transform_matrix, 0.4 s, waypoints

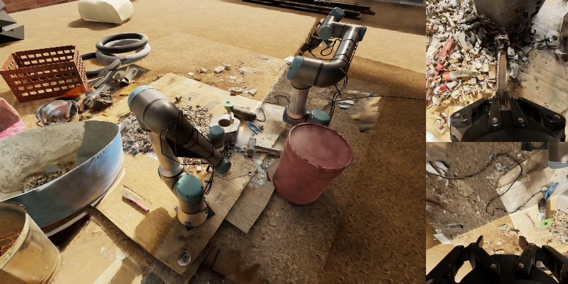R 372 -669 430, 47 -2 -88, 1 100 -1, 88. L 193 167 9, 13 -11 -99, -65 -76 -1, 17. Camera -548 702 1042, 60 -41 -68, -56 -83 0
right matrix: -0.881 0.009 0.473 0.372 0.001 1.000 -0.016 -0.669 -0.473 -0.013 -0.881 0.430; gripper: 0.088
left matrix: 0.745 -0.654 0.133 0.193 -0.645 -0.756 -0.107 0.167 0.170 -0.006 -0.985 0.009; gripper: 0.017

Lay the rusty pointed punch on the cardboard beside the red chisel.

left matrix: 0.744 -0.655 0.134 0.161 -0.646 -0.756 -0.109 0.195 0.173 -0.006 -0.985 0.023; gripper: 0.000
